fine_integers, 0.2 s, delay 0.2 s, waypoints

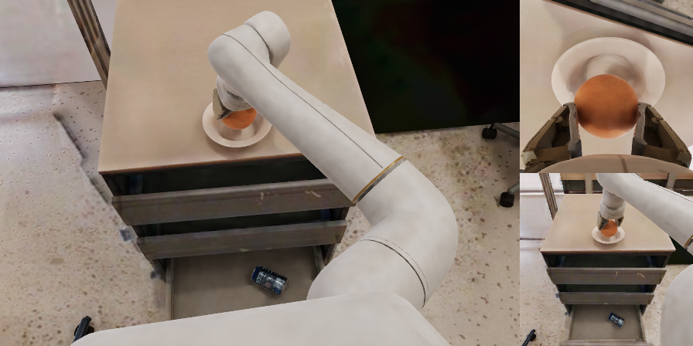R 732 -47 77, 35 9 -93, -25 97 0, 69. Camera 135 -2 760, 53 -8 -84, -15 -99 0
73171,-4664,7651,-3463,27519,598,6891

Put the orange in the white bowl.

73262,-4527,6352,-3266,27562,658,2836
